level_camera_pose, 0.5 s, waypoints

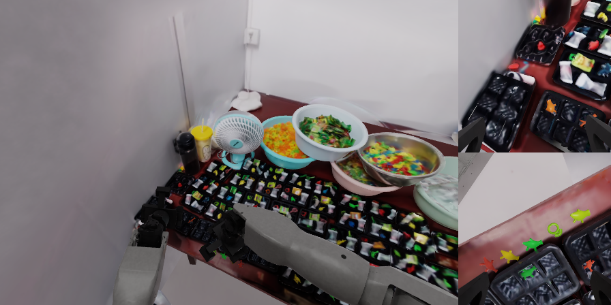R -11 784 334, -19 98 2, -63 -14 77, 90. L -227 726 452, -7 60 80, 99 14 -2, 89. Base. Camera 873, 0 70 72, 100 -1 0
R497696334481598502437486577090 L443682363493560580599514498089 B500500500

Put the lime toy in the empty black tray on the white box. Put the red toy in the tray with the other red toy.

R508700333499600500428499569089
